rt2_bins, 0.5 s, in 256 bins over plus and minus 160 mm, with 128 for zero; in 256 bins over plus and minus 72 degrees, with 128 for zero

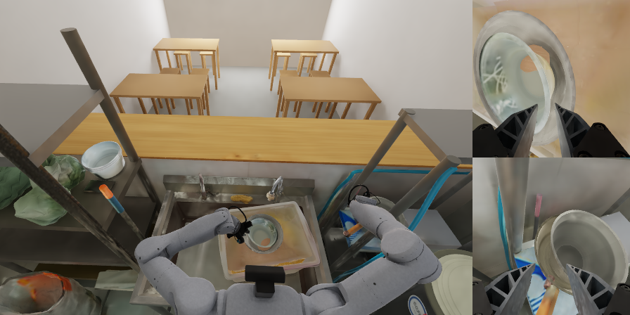R 496 -575 500, 48 -51 -71, -49 -83 27, 35. L 381 39 384, 19 -45 -87, -28 82 -49, 19. Camera -112 74 1457, 70 3 -71, 4 -100 0

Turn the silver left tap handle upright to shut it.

0 128 128 128 128 128 128 143 118 148 167 128 127 128 180
